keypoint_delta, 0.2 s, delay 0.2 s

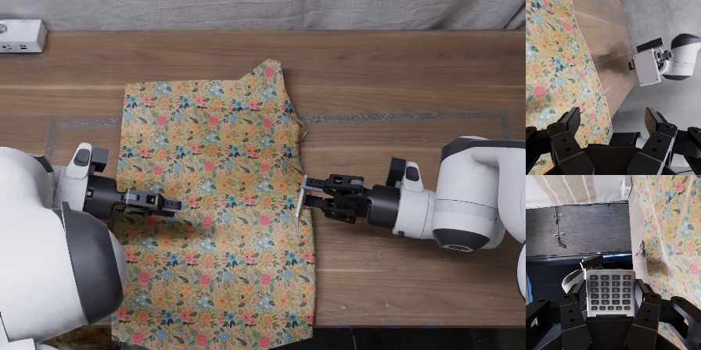R 87 965 458, -97 6 23, 4 100 -7, 53. L -162 974 431, 94 35 0, 34 -90 -28, 73. Camera 1146, 0 89 46, 100 0 0

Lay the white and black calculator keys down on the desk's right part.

R498492505504526498498446508 L579506454494433548528462519
